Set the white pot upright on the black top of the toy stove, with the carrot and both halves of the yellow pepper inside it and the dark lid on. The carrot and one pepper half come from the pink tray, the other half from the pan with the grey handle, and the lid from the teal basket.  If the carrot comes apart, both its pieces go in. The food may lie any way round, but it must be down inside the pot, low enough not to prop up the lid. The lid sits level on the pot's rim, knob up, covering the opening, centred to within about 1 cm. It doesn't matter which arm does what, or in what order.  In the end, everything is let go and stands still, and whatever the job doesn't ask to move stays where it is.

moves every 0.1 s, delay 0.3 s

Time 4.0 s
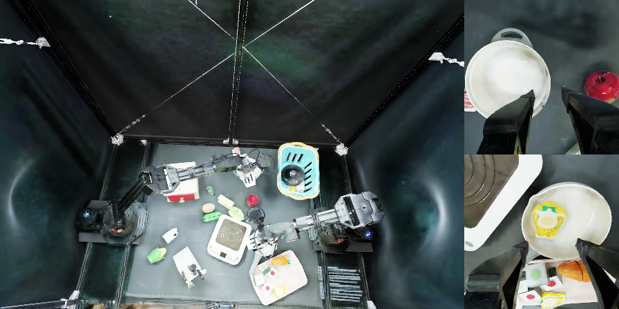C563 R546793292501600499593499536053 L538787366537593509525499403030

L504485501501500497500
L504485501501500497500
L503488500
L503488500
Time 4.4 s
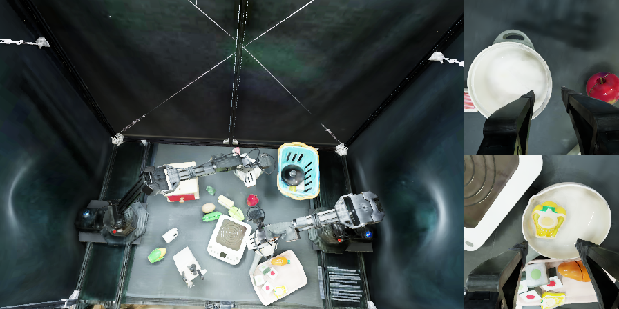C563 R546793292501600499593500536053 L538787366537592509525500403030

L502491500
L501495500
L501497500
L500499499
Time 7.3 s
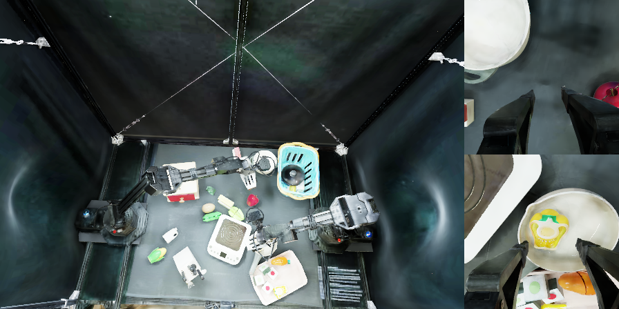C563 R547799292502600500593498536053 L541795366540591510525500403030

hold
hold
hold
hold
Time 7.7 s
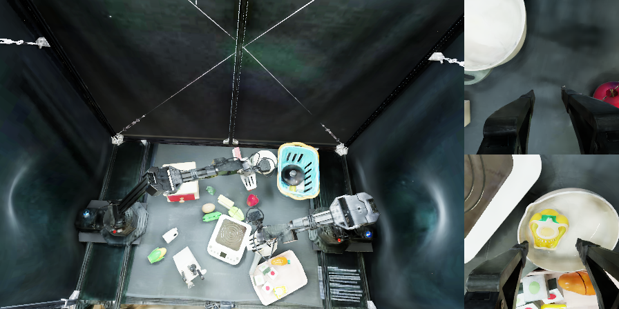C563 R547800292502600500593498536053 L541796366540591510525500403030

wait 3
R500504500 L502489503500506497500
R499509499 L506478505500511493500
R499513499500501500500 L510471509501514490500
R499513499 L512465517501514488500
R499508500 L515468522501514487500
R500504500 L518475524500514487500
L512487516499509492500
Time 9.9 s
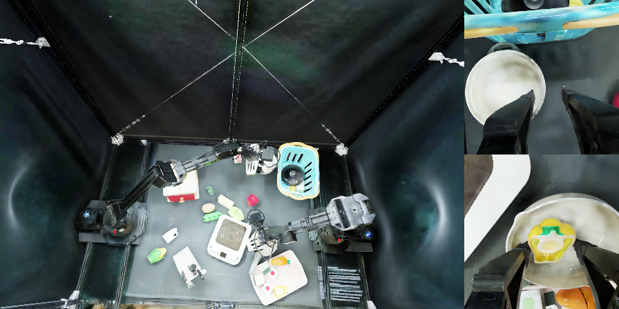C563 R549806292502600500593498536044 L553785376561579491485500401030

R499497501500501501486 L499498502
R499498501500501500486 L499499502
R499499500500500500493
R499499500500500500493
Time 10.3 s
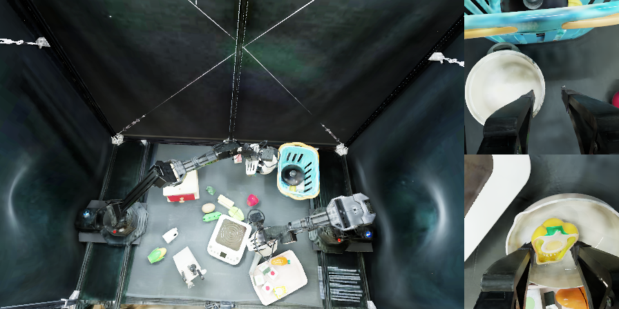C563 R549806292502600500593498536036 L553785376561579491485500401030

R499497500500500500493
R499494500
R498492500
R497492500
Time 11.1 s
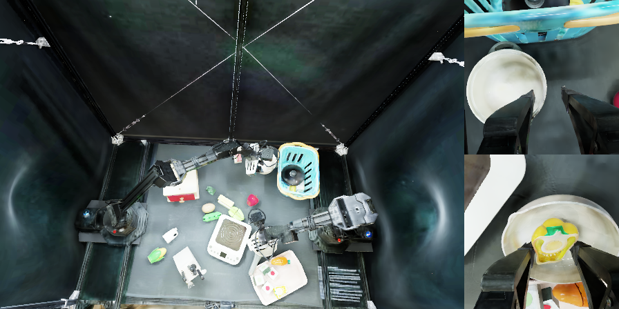C563 R550804292503600500593497536036 L552785376561579491485500401030

R496497500
R495497500
R495498500
R495498500
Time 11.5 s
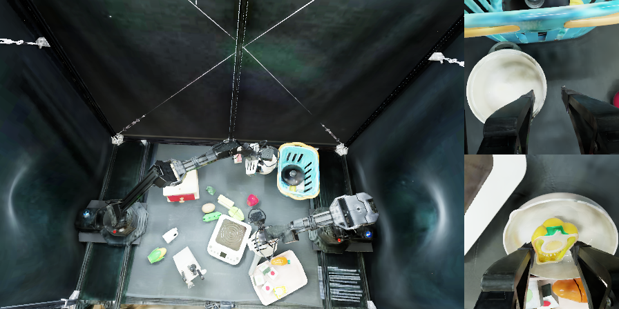C563 R550803292503600500593497536036 L552785376561579491485500401030

R497498499
R498499500
hold
hold
hold
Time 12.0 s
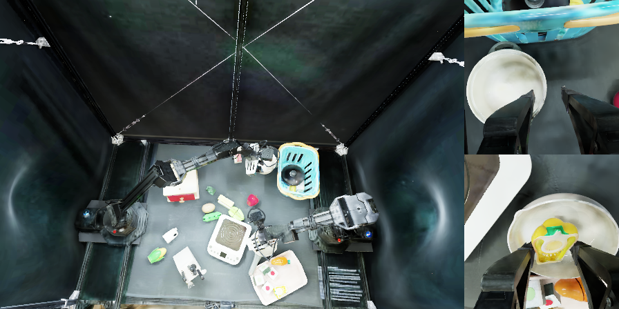C563 R549802292502600500593498536036 L552785376561579491485500401030

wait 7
R500488500 L503510500
R500475500 L505520501
R502470500500498501490 L507525500
R504472499500496501490 L507533500
R505480499500489500490 L507528500
R505486499500482500490 L506525499
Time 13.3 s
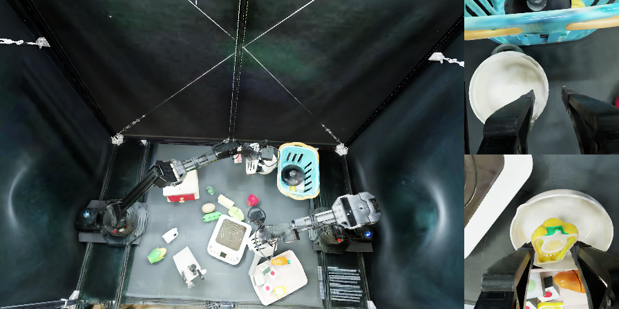C563 R549798292502600500593498536036 L553786377562578492485501401030

R506490499500479500490 L504520498
R506491498499479500490 L503517497
R507491498499479500490 L503513496499501501493
R508492498500479500490 L502512496499501501493
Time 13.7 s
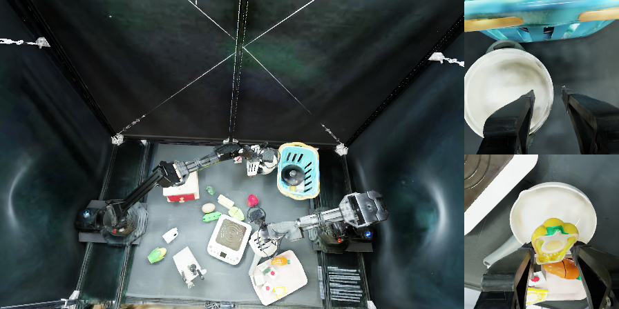C563 R550791293502600500586498551036 L555792378562578492486501401030

R509493498500478500490 L502511496499501501486
R510493497500478500490 L501511496499501501486
R512495498500478500490 L501512496499501501489
R513496498501478499490 L501512497499501501492
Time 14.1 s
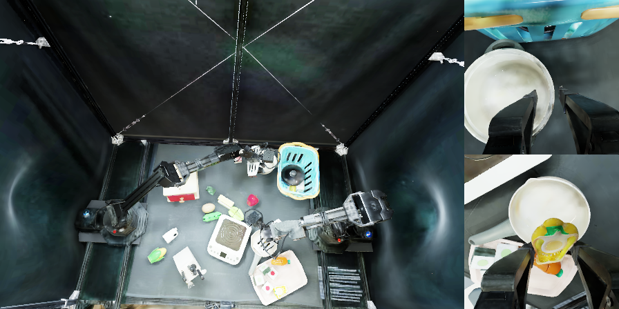C563 R552787293502600499570499572036 L555793378562578492486501401022

R513497497501477499490 L501509498500500501494
R513496497501477499490 L500506498
R513496498500478499490 L499506498
R513496498500478499490 L499505497
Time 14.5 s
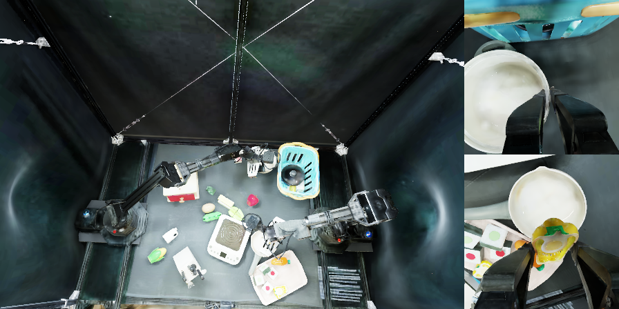C563 R555784293501600499547500588036 L556795377562578491485500401004

R513496498500478498490 L491498490
R513497498501478498490 L482491482
R513497497501479499490 L475483476
R512498497500479499490 L474475474
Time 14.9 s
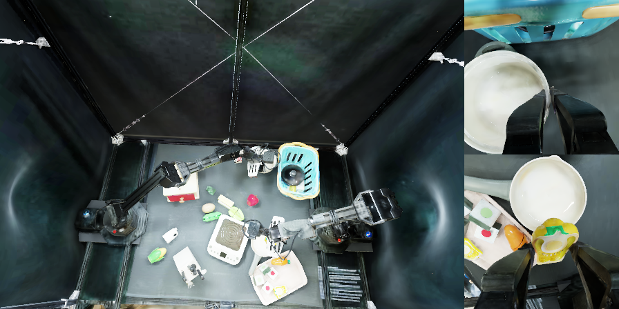C563 R557782293501600499521501598036 L556795377562578492485501401003

R510499497500485499490 L482474481
R509500498500487498490 L483468483
R509500497500488498490 L482467483
R509500498501488498490 L482465483
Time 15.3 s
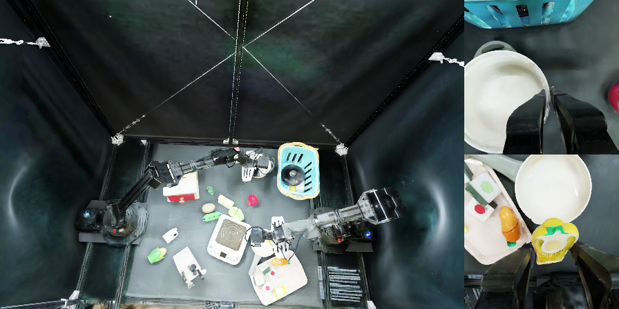C563 R560779292501600499497501600036 L549794371560580491485499401003

R508501497500490499490 L485469484
R507503497500494499490 L488475487
R505504498500497499490 L490479489
R504504498 L492482491
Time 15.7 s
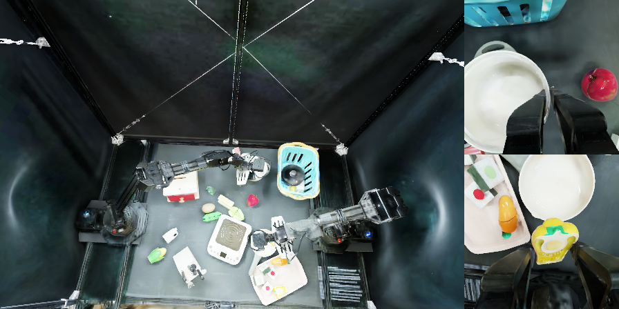C563 R562778292501600500481501598036 L542786363560580490485500401003

R504504498 L494483493
R504504498 L495484494
R503503498 L495485496
R502502499 L495487496
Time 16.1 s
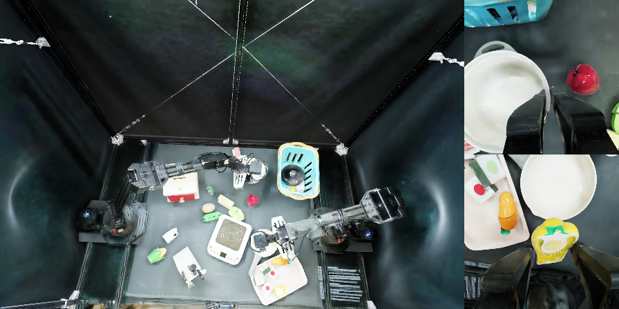C563 R562778292501600500478501598036 L539782359560579490484500401003

L496487496
L496486496
L497488497
L498489499
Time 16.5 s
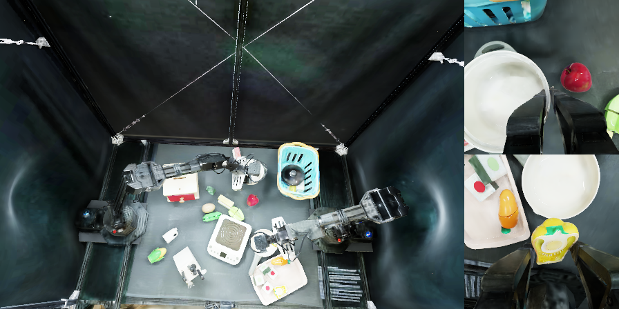C563 R563778292501600500477501597036 L537781357560579490484500401003

L499490501
L499491501
L499491501
L499491501
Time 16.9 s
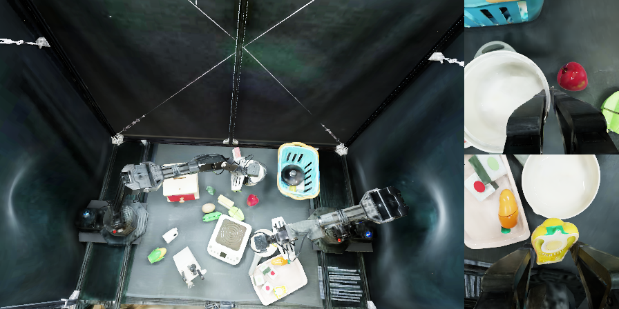C563 R563778292501600500477501597036 L536780356560579490484500401003

L500492501
L499496501
L500498501
hold
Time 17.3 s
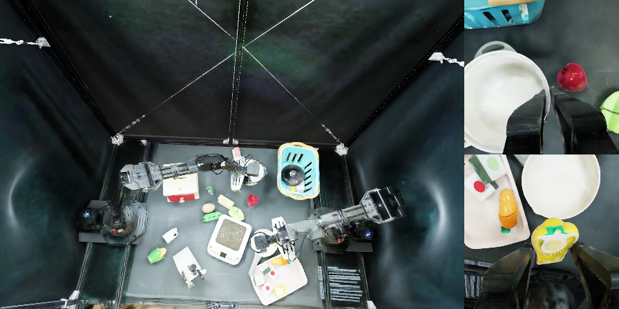C563 R563778292501600500477501597036 L536778356561579491485500401003

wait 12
L494499486500502500498
L489499472500504500498
L488500468500505500498
L488502461500506501498
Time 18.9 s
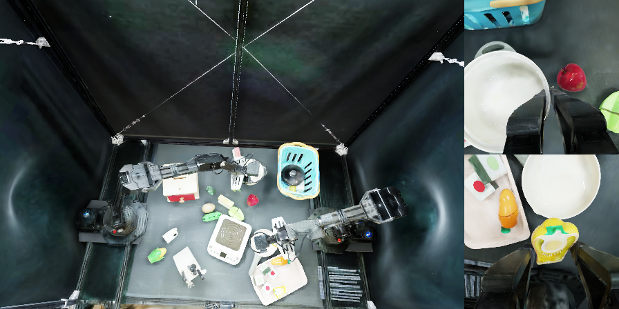C563 R563778292502600500477501597036 L536777355561579491485501401003

L486504459500506501498
L484503457500506501498
L488504469500505501498
L488505469500505501498
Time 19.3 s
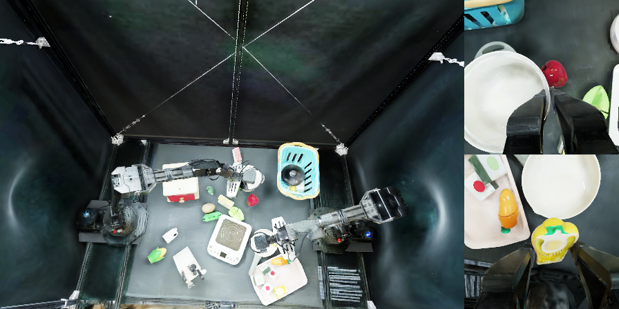C563 R563778292502600500477501597036 L532776346561578488481501402003

L486505466500505501498
L484504459500506501498
L488505467500505501498
L488506469500504501498
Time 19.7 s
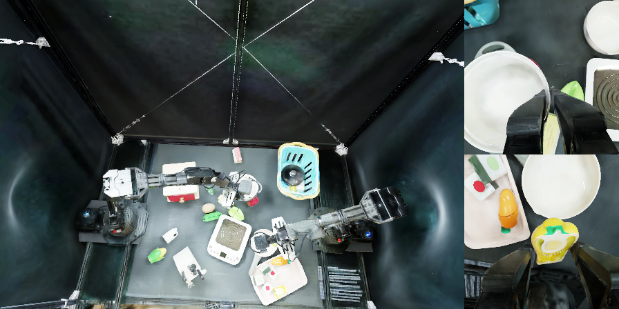C563 R563778292502600500477501597036 L527776335560578485476501403003

L486507467500504501498
L483507460500505502498
L488507468500505502499
L487507469500505502499
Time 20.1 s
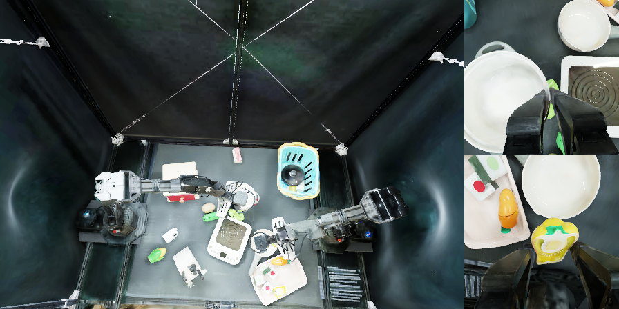C563 R563778292502600500477501597036 L523775324560578483471501404003

L485508467500504502499
L483507461501505502499
L488507469501505501499
L486509469501505502499
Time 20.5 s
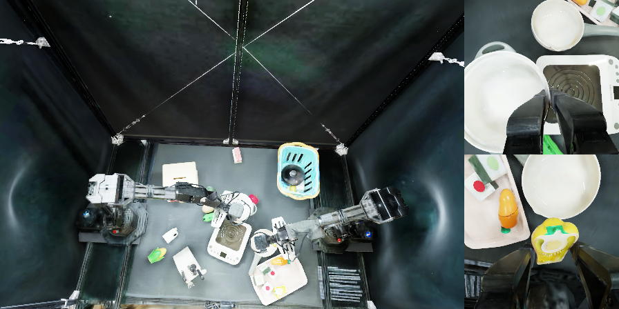C563 R563778292502600500477501597036 L519775312559578479466501406003

L485509468501505502499
L484509465501505502499
L488508472501505502499
L490515479501504502499
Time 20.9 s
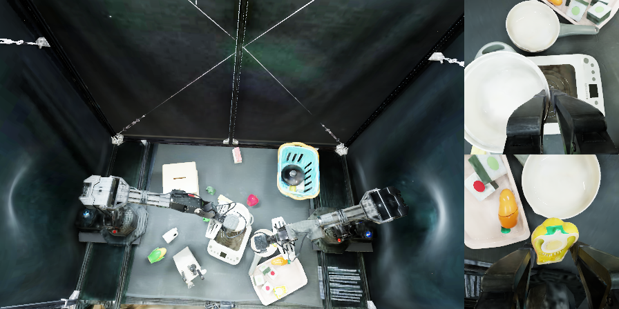C563 R563778292502600500477501597036 L515775301558578477462501408003

L491518484501502502499
L492518486
L494520491
L496521496
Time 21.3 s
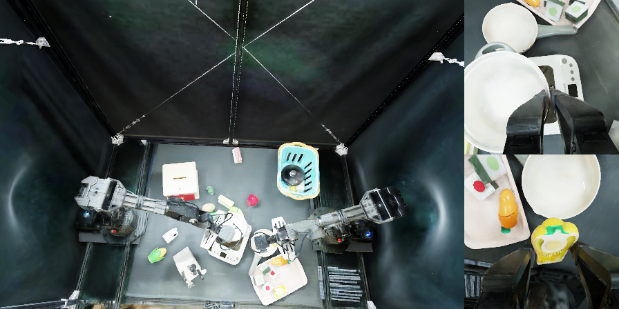C563 R563778292502600500477501597036 L511775292557578475457502410003

L496523499
L497522499501502503499
L496521499501502503499
L496522499501501503499
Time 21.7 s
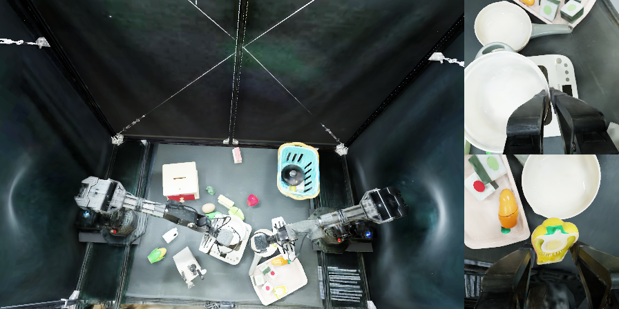C563 R563778292502600500477501597036 L510778290558577474458502409003

L497522500501501503499
L497521499501501503499
L496521499501501504499
L496519500501501504499
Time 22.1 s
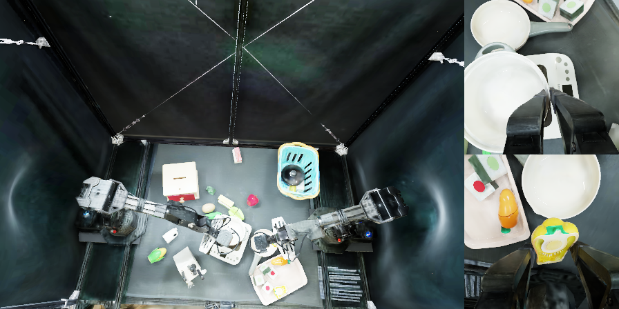C563 R563778292502600500477501597036 L510780289558577474457502410003

L496517500501501503499
L496515500501501503523
L496515500501501503523
L496515501501500504514
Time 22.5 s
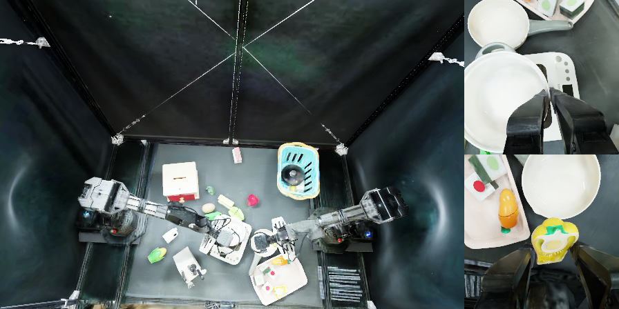C563 R563778292502600500477501597036 L511782289558577474457502410003

L496515501501500504500
L497512500
L497508500
L498504500
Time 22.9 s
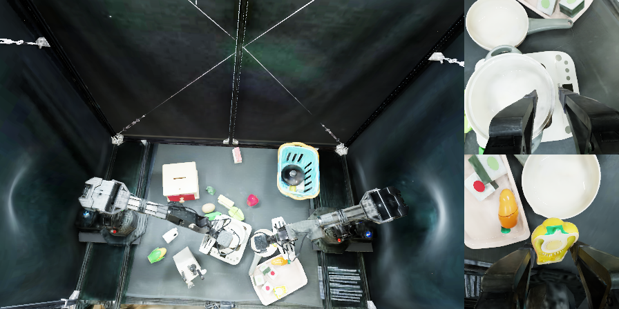C563 R563778292502600500477501597036 L510783289557577474456502410024

L499502500
hold
hold
hold
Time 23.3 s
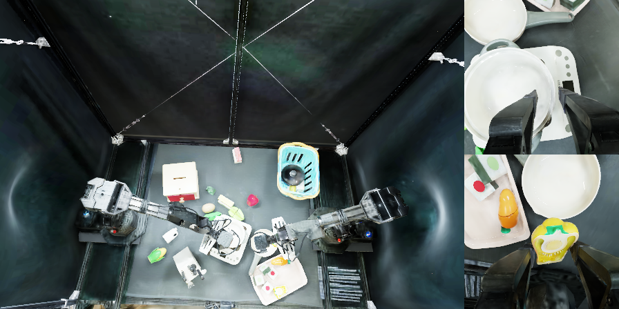C563 R563778292502600500477501597036 L510785289555579474456501410024

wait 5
L496487502
L492474504
L483467509
L476467513
L479477514
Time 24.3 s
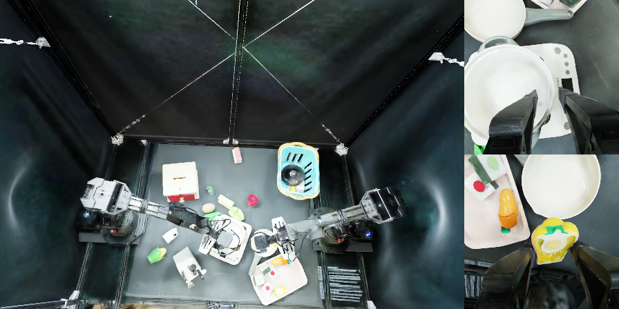C563 R563778292502600500477501597036 L508784289554580474456500410024

R489499501499500500490 L476487518
R478500503498500499490 L469493519
R471497505497500499490 L465494521
R465496506496501500490 L464495522
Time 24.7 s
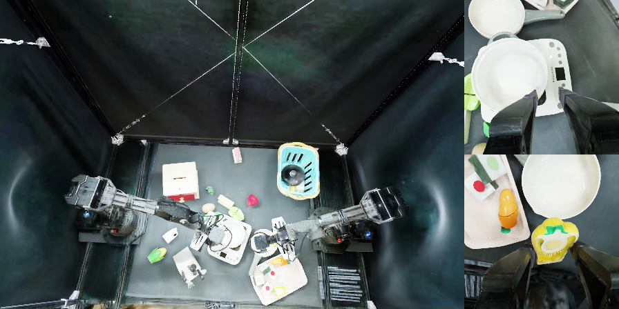C563 R563779292502600500477501597036 L501775292555579473455501411024

R460495506495501500490 L462496521
R459495506495501500490 L464497520
R459495507495500500490 L463497520
R459495506495500500490 L463497520
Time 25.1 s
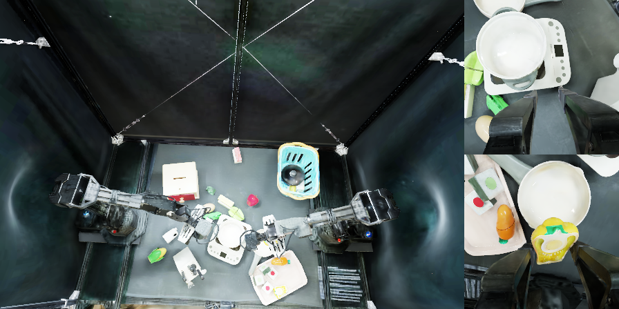C563 R554779293504600496477504597036 L489773298555579474455501411024

R459494506495500500490 L463498520
R458494507495501501490 L466499518
R460493506495501501490 L470500516
R465493506495500501490 L475501512
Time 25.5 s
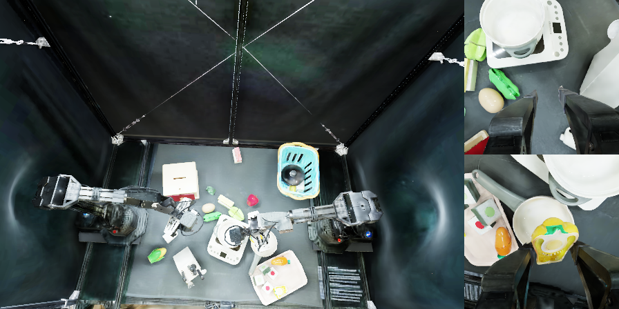C563 R540779296506599491477510597036 L476771305556579474455502411024

R472493504496500501490 L481502510
R477493504497500501490 L490503506
R480492503497500502490 L496504503
R483492503 L498504501
